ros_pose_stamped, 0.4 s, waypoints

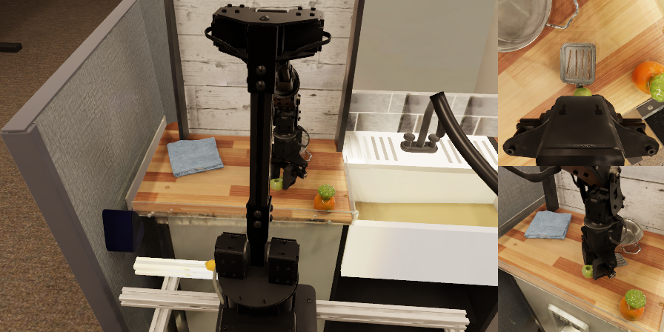R 255 -27 41, -1 0 -100, -60 -80 0, 21. Camera -325 -19 523, 78 7 -62, 8 -100 -1
pose: {position: {x: 0.2546, y: -0.0268, z: 0.0407}, orientation: {x: 0.949, y: -0.315, z: -0.005, w: 0.000}}
gripper: {position: 0.0210}

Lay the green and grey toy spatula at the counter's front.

pose: {position: {x: 0.2501, y: -0.0212, z: 0.0487}, orientation: {x: 0.952, y: -0.307, z: -0.008, w: 0.001}}
gripper: {position: 0.0078}
